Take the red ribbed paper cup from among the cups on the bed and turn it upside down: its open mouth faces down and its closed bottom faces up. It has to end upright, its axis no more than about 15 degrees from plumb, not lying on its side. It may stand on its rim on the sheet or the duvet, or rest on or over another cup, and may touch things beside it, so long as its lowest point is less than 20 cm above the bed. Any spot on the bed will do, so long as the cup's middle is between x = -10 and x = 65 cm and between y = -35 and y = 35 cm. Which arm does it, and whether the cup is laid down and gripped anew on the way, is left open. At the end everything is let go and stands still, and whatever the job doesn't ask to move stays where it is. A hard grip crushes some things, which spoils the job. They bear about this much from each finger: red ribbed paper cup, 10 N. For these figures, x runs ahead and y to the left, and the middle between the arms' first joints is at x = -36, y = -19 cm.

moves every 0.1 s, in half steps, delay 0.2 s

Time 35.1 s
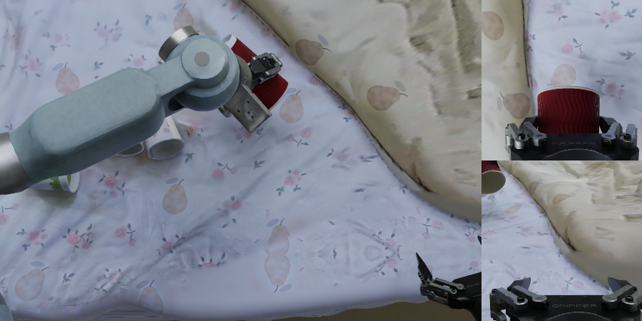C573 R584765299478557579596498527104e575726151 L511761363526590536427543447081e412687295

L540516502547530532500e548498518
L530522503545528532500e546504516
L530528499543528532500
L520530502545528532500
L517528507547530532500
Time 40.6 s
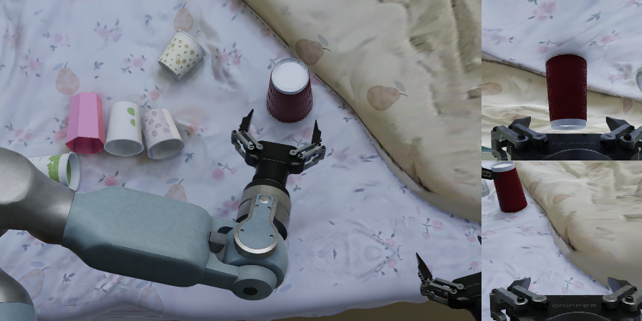C573 R584765299478557579596498527104e575726151 L520752350518544588402504518103e421696297

hold
hold
hold
hold
hold
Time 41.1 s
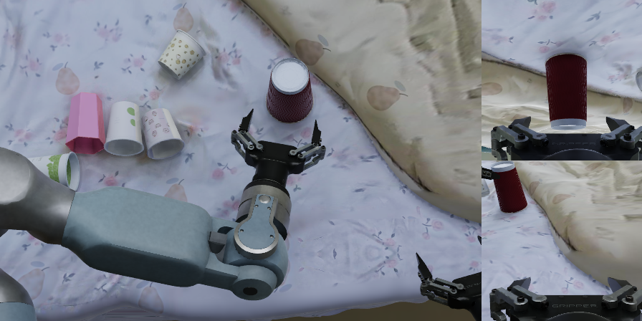C573 R584765299478557579596498527104e575726151 L520752350518544588402504518103e421696297

hold
hold
hold
hold
hold
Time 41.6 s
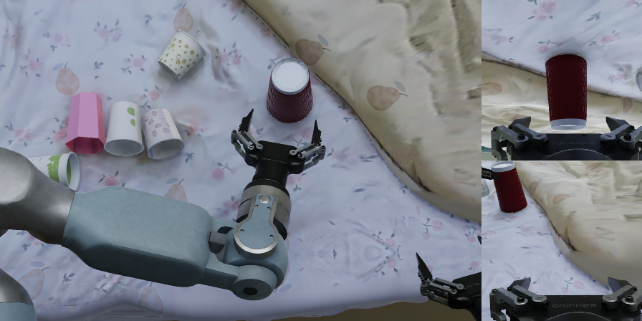C573 R584765299478557579596498527104e575726151 L520752350518544588402504518103e421696297

done
